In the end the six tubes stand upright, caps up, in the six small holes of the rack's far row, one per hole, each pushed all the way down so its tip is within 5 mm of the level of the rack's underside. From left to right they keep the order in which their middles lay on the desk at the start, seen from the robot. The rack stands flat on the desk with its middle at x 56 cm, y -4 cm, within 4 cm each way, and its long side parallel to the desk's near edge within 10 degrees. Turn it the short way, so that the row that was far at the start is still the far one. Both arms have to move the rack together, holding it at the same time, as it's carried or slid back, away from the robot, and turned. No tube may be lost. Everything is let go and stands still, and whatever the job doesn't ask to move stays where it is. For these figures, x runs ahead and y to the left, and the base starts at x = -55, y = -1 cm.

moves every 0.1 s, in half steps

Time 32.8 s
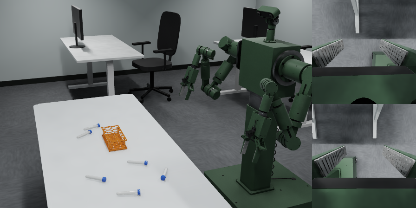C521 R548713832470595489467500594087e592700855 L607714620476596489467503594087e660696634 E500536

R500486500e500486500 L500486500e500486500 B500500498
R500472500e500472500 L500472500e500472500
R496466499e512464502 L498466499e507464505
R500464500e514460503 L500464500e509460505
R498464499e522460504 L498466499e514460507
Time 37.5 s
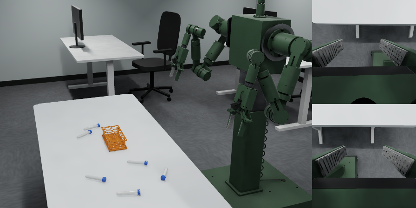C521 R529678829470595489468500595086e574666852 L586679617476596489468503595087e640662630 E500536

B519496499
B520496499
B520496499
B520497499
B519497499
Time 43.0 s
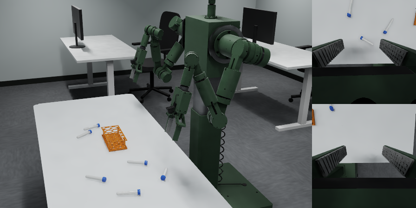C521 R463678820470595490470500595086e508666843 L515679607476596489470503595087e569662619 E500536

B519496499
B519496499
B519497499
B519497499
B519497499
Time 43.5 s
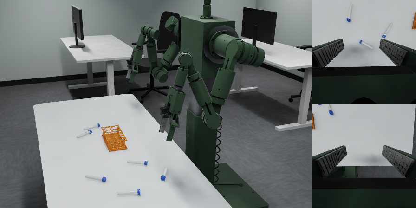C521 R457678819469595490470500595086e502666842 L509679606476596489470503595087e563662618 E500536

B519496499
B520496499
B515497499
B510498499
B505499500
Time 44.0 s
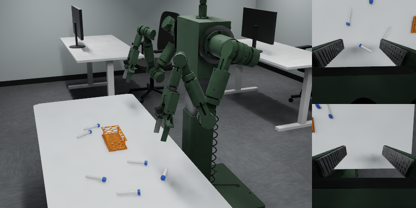C521 R452678819469595490470500595086e497666841 L504679606476596489470503595087e558662617 E500536

hold
hold
hold
L498500499e503500499
L491504495497502503500e511502493
L482512490496502505500e523506486
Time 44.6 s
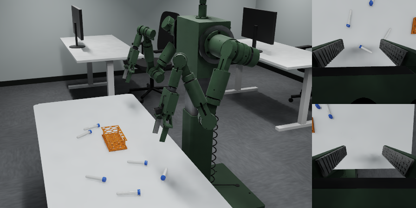C521 R452678819469595490470500595086e497666841 L502680605474596489471503596087e559662616 E500536

L476518488494504506500e533508481
L470522488493506510500e543508476
L467528492493508510500e553508473
L466532494491510510500e558506468
L466536500490512512500e563504468
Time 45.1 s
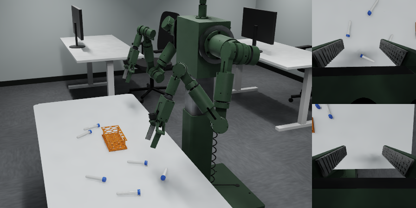C521 R452678819469595490470500595086e497666841 L492687603463591484478508597087e572664609 E500536

L468542509492516512500e570502466
L472544521494520511500e572496464
L478548531496520511500e570492464
L485550541499522510500e570488466
L496552551501524509500e565484466
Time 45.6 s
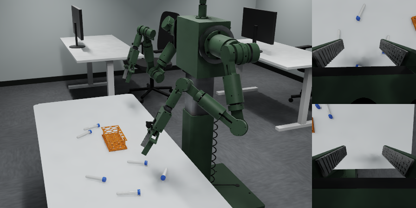C521 R452678819469595490470500595086e497666841 L485699612449585490496509599087e589662600 E500536

L503550558504524508500e561480467
L511550564505522506500e554478469
L519546567507522504500e546476473
L524540564508520502500e541476475
L526534557508518501500e532480479
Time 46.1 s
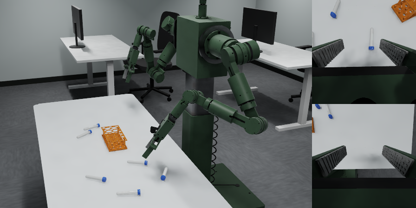C521 R452678819469595490470500595086e497666841 L488710629444583506516503599087e602657593 E500536

L525528548508514501500e528482484
L520520536504510501500e521486488
L512512521502506501500e511492493
L506504508e505496497
hold
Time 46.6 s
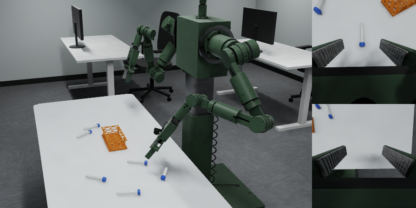C521 R452678819469595490470500595086e497666841 L491713636444582513522500598087e606655591 E500536

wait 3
L498504499500500500460
L497508501500500500460
L491522503500498500460
L484536505500498500479
L486540504
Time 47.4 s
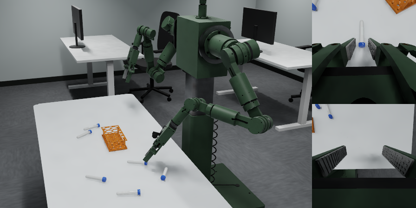C521 R452678819469595490470500595086e497666841 L489720636444582512521500598034e605657593 E500536

L493540502500500500505
L500528500
L500514500
L500504500
hold
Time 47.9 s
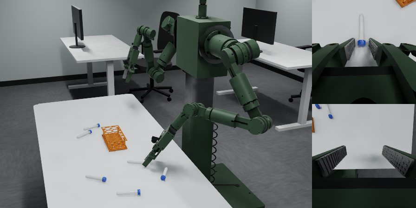C521 R452678819469595490470500595086e497666841 L488725636444582512521500598036e606658594 E500536

hold
hold
L500500500500500500477
L500500500500500500477
L500500500500500500482
L500498500500500500494
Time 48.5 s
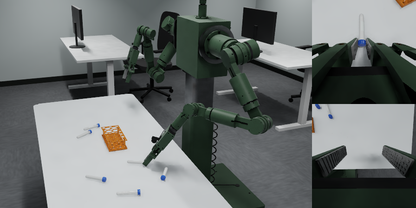C521 R452678819469595490470500595086e497666841 L488725636444582512521500598020e606658594 E500536

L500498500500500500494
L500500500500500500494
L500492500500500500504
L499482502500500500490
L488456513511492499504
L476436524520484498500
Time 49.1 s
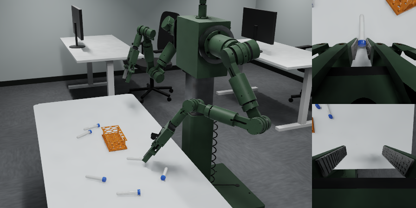C521 R452678819469595490470500595086e497666841 L487719638444582514517495598017e603659595 E500536

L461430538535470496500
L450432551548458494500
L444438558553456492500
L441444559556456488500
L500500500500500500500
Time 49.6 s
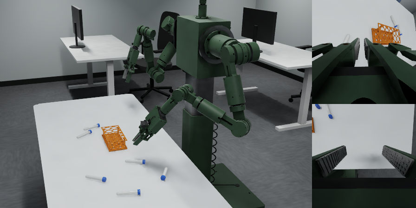C521 R452678819469595490470500596086e496666841 L476705650443578526485458590011e591666606 E500536

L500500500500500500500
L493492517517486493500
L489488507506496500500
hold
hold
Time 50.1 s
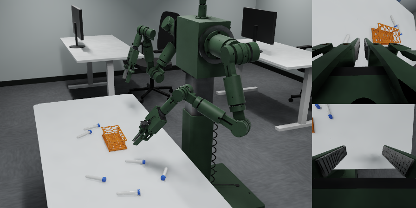C521 R452678819469595490470500595086e496666841 L475704651443578528482456588011e591666605 E500536

hold
hold
L500492500500500500527
L500484500497502501527
L512468487482512505521
L525458474468520509505
